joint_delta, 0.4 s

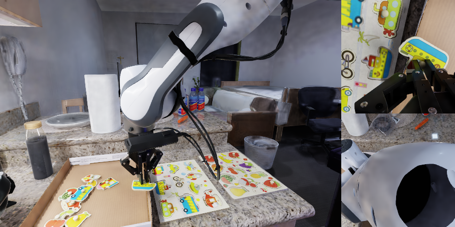R joints 26 12 7 -126 -4 137 34, 462 294 82, 0 -1 -100, -4 100 -1, 12. Camera 10 421 413, 87 -43 -25, -44 -90 0

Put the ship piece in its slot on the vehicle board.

R505479443472523504882488
